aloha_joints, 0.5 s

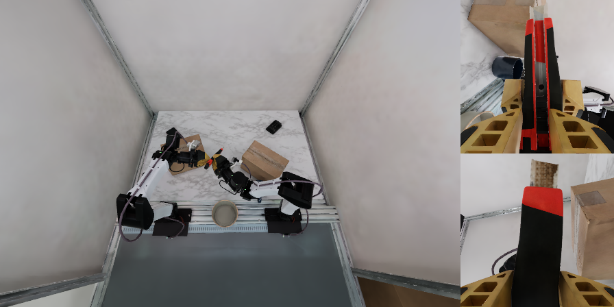R joints 70 93 36 63 30 100, 235 70 234, 78 62 9, -6 22 -97, 37. L joints -8 71 52 -38 70 -37, 227 105 240, 3 -96 -28, 6 -28 96, 21. Camera -157 1 984, 49 -1 -87, -1 -100 1
[-0.145, 1.247, 0.915, -0.662, 1.220, -0.645, 0.23, 1.216, 1.624, 0.620, 1.103, 0.518, 1.740, 0.40]

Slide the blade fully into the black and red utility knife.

[-0.094, 1.365, 1.023, -0.818, 1.264, -0.482, 0.24, 1.203, 1.635, 0.618, 1.103, 0.575, 1.762, 0.00]
